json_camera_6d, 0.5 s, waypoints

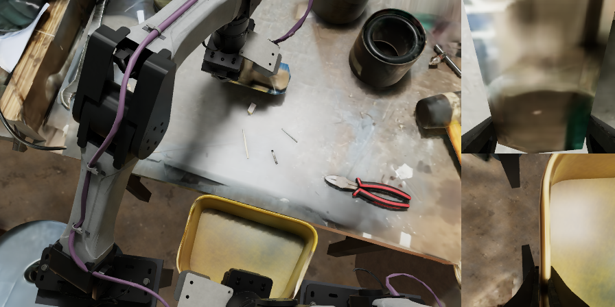R -3 225 674, -24 5 97, 27 -95 12, 5. L -7 -178 817, -5 24 97, -28 93 -24, 65. Camera 785, 0 -27 -96
{"right": {"position": [-0.003, 0.225, 0.674], "rotation": [-0.931, -0.294, -0.217, 0.273, -0.954, 0.121], "gripper": 0.005}, "left": {"position": [-0.007, -0.178, 0.817], "rotation": [0.957, 0.288, -0.022, -0.285, 0.927, -0.245], "gripper": 0.065}}

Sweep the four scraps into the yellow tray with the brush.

{"right": {"position": [-0.009, 0.218, 0.668], "rotation": [-0.917, -0.309, -0.252, 0.296, -0.951, 0.089], "gripper": 0.000}, "left": {"position": [-0.008, -0.173, 0.824], "rotation": [0.959, 0.283, -0.013, -0.277, 0.925, -0.261], "gripper": 0.024}}
